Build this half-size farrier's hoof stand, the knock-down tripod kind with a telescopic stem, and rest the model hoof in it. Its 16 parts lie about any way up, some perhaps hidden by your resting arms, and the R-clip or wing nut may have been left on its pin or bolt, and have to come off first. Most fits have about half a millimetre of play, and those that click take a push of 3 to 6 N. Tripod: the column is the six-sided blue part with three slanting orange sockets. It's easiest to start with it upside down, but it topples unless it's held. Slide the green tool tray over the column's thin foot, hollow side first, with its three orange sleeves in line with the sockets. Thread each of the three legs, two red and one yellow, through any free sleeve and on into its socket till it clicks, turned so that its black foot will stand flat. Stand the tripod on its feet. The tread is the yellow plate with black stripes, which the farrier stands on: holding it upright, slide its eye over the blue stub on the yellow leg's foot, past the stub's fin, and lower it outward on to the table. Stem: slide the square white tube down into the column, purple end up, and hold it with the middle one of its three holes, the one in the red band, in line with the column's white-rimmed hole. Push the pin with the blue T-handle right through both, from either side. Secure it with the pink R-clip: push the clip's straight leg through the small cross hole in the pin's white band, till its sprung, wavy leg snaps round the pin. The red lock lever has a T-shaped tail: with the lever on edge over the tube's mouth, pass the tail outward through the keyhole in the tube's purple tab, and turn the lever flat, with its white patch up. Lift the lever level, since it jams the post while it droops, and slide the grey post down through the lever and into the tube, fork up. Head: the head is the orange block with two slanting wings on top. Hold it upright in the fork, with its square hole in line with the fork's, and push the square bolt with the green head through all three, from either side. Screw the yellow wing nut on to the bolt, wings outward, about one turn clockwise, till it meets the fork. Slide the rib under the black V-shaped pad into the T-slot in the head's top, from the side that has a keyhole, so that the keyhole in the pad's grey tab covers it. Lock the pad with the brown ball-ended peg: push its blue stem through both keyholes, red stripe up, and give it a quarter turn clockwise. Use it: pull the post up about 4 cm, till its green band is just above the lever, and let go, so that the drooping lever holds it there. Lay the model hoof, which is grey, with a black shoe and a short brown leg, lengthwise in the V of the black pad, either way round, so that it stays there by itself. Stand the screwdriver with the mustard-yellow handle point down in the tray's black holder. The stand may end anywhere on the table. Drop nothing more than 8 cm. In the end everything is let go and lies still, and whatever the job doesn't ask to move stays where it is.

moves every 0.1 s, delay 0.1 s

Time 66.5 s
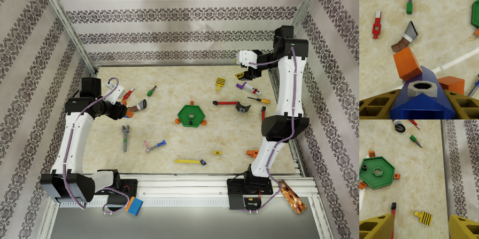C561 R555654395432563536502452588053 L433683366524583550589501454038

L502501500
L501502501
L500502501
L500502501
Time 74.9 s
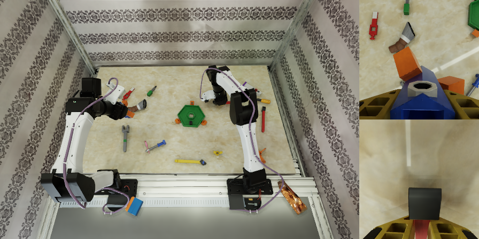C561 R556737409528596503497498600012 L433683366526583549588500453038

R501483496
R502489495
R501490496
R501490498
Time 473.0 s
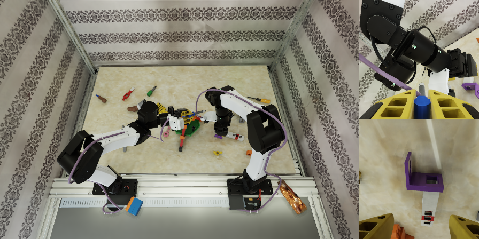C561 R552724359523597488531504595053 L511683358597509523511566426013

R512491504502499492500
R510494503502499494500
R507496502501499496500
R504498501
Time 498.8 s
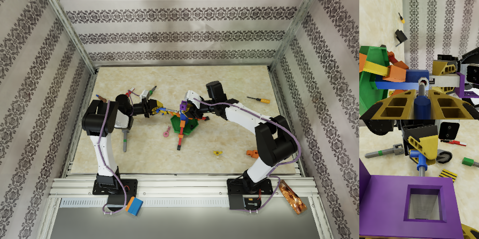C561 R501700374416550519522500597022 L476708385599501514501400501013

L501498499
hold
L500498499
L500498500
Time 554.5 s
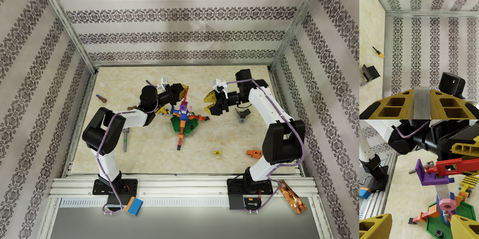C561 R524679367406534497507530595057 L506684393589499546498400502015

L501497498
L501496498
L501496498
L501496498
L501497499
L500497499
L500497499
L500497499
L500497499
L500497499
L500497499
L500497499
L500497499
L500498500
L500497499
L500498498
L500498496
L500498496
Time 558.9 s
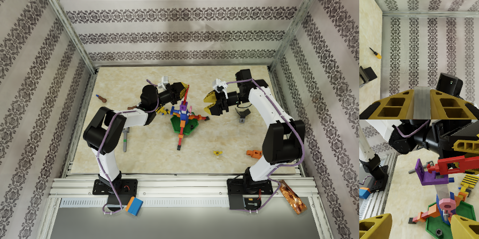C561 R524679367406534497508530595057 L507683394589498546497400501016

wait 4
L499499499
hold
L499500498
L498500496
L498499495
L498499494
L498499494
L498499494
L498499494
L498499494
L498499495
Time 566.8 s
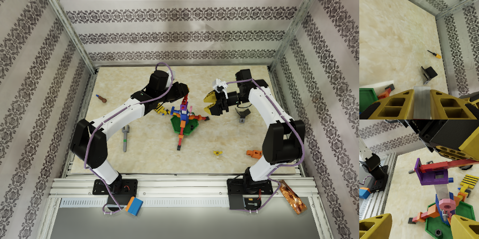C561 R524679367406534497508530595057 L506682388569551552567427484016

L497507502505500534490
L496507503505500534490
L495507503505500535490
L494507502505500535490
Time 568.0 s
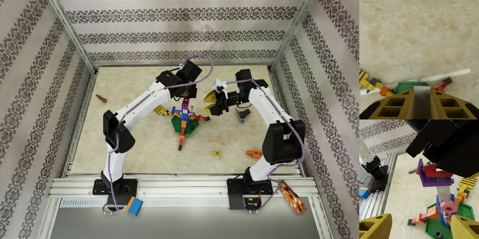C561 R524679367406534497508530595057 L507685389520583552597490479016

L491508498496501507490
L492508499496501506490
L492507500496501506490
L494507499497501506490
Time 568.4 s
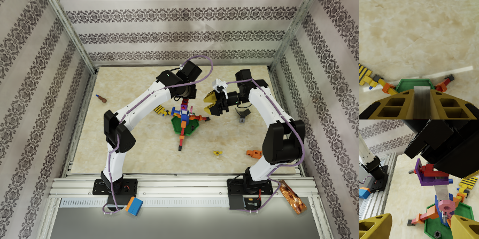C561 R524679367406534497508530595057 L506685388518584551597491479016

L495507498497501505490
L495506498498500503490
L497505499
L497504500
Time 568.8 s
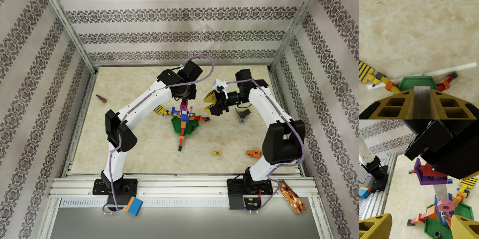C561 R524679367406534497508530595057 L506686388517586549597494478016

L497504500
L498504500
L498504500
L498503500
L498503500
L498503500
L498503500
L498503500
L498503500
L499503500
L499503500
L499503500
L499502500
L499502500
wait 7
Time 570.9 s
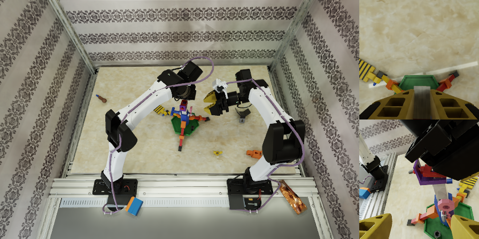C561 R524679367406534497508530595057 L505687388516586548597495478016

hold
L500499501500500500531
L500499501500500500531
L500499501500500500524
L503498499
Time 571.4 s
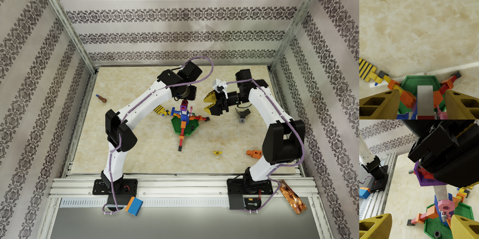C561 R524679367406534497508530595057 L504687388514586549598496479045

L504498498
L505498498
L505498499
L504493497
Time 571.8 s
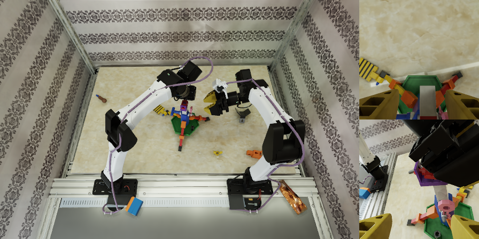C561 R524679367406534497508530595057 L504688388514586548598496479046

L503487495
L500476489
L497468484
L498469483
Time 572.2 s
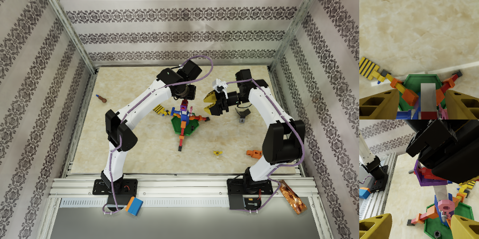C561 R524679367406534497508530595057 L503685388513587548598497479046

L498472483
L498480487
L498486491
L499488493
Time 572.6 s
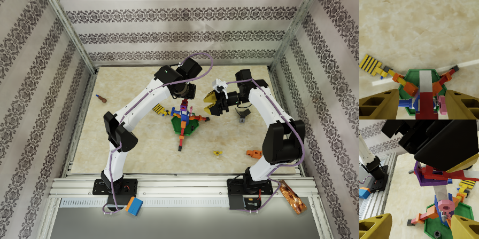C561 R524679367406534497508530595057 L503680384513587547597497478046

L500486495502499497500
L501487496502499497500
L501487496503499497500
L501487496503499497500
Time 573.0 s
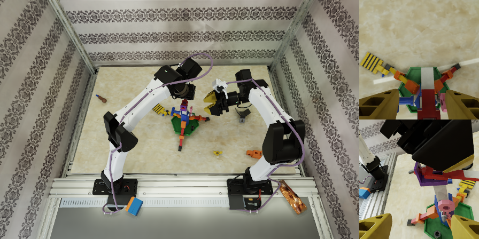C561 R524679367406534497508530595057 L503680384513588547597498478046

L500488497502499497500
L499488499502499497500
L498489500502499497500
L498491500
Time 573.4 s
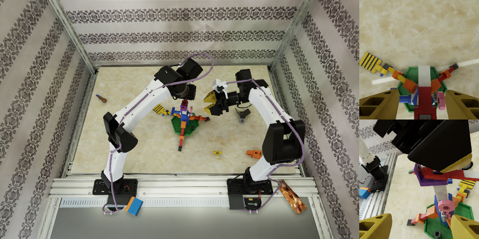C561 R524679367406534497508530595057 L503679383514587547598497478046

L499494500
hold
L501503502
L501504502
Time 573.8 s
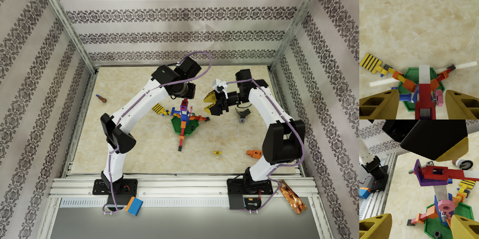C561 R524679367406534497508530595057 L503676383515586549598495479046

L501503502
L501504502
L501503502
L501503501
L502503501
L502503501
L501503501
L493505503498501501500
L485506504496501502500
L472509503493501502500
L460512503490502503500
L456513498488504503500
L457512495487504503519
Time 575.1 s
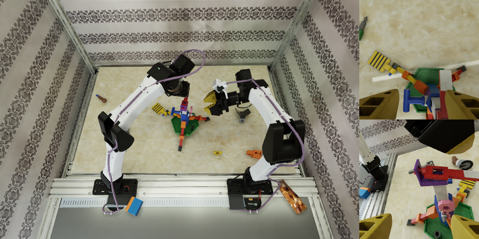C561 R524679367406534497508530595057 L494680387511588545598497483046

L459514491486505503519
L466516489486505503510
L466523489485504504500
L467526489484502505500
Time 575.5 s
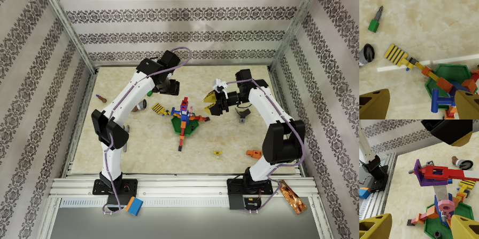C561 R524679367406534497508530595057 L482684390507592538599499485064

L465530490483501505500
L474524489486502504500
L473530487484502504500
L471534486481501504500
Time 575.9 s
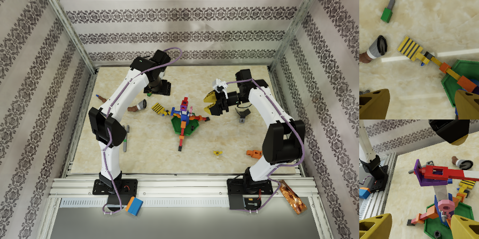C561 R524679367406534497508530595057 L472688391502595530599501488064

L465539486479500505500
L472534487481500504500
L472539483479501504500
L472540480477501503500
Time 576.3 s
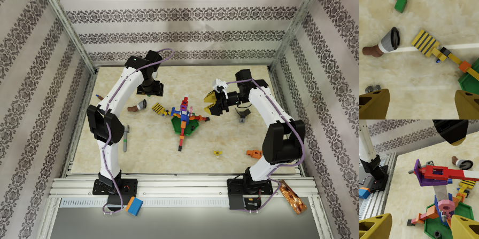C561 R524679367406534497508530595057 L463694392498597522600504492064

L465543478475500503500
L473535480479500502500
L473534476478500501500
L473533473477500500500
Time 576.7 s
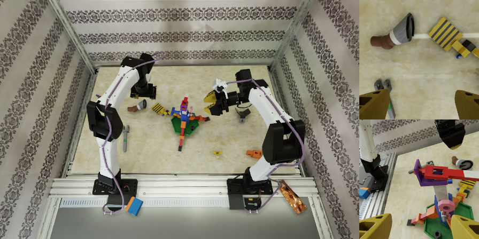C561 R524679367406534497508530595057 L453701392494599510600507496064

L469536471475499500500
L463539468472497499500
L464538464471497498500
L469534463472498497500
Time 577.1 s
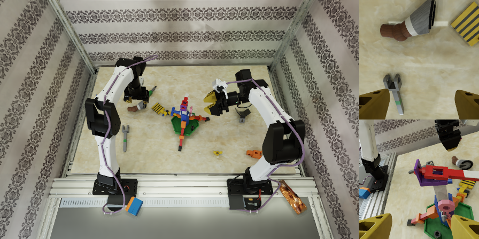C561 R524679367406534497508530595057 L442708390492600497600508500064

L471530460473498495500
L475526459474498494500
L479523459474497494500
L485519462476498494500
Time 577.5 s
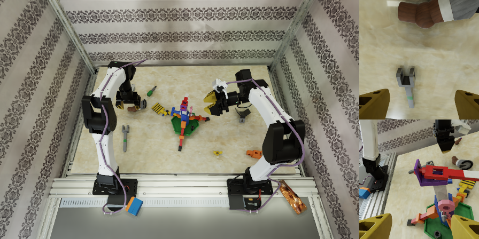C561 R524679367406534497508530595057 L431715385493598482600508505064

L490517463478499493500
L493515463479499493500
L495512464480499493500
L497511466480499493500
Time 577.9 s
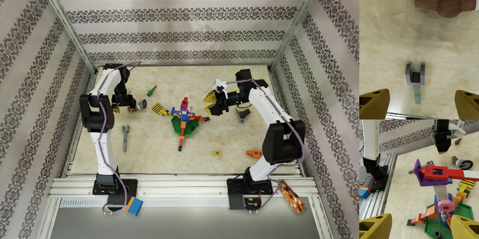C561 R524679367406534497508530595057 L426719382495597474600507507064

L498510467481499493500
L499510466481499493500
L500508468482499493500
L501508468482499493500
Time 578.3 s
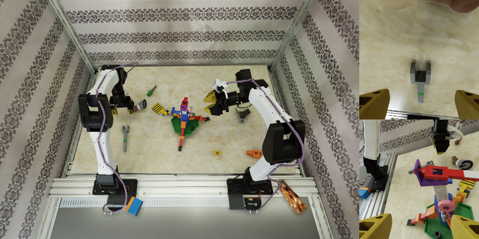C561 R524679367406534497508530595057 L423720381497595470599506508064

L501508468482499493500
L502507468482499493500
L503506469483500494500
L505505470484500494500
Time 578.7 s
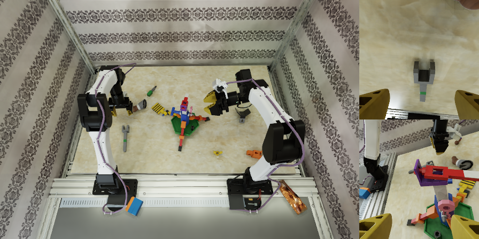C561 R524679367406534497508530595057 L422721380498595468599505509064

L506505471484500494500
L506504471485500494500
L506504472485500494500
L505503475486500495500
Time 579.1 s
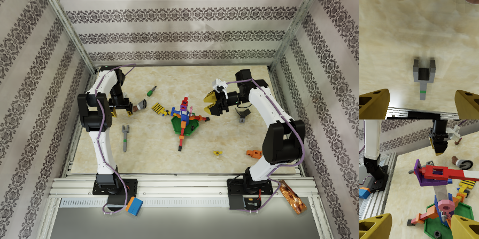C561 R524679367406534497508530595057 L422722378500594465600504509064

L503500482490500496500
L502497486492500498500
L501494487494500499500
L501493488494500500500
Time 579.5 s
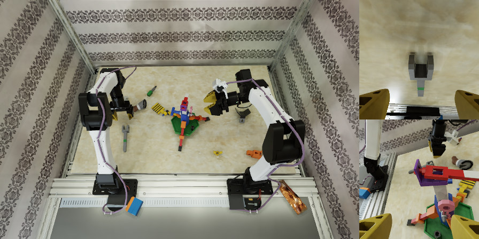C561 R524679367406534497508530595057 L423724375503592460600500509064

L500494488494500500500
L500493488494500500500
L500493488494500500500
L500493488494500500500
L500493488494500500500
L500493488494500500500
L500493488494500500500
L500493488494500500500
L500501486494500500500
L500508483494500500500
L500516481495499500500
L500521485
